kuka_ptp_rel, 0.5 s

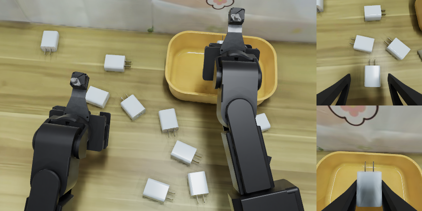R joints -24 1 17 -89 -2 -16 65, 552 -124 104, 73 1 -69, 3 -100 1, 36. L joints 1 2 -9 114 -3 5 -81, 389 144 73, 57 -4 -82, -6 -100 1, 61. Camera 124 -21 763, 41 4 -91, 9 -100 0

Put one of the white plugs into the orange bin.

R: PTP_REL {A1 -2.08, A2 -0.01, A3 -0.45, A4 3.33, A5 -0.35, A6 -1.21, A7 -1.49}
R: GRIP(20.5)
L: PTP_REL {A1 0.27, A2 -0.55, A3 -1.54, A4 -1.76, A5 0.37, A6 1.09, A7 -1.15}
L: GRIP(59.7)
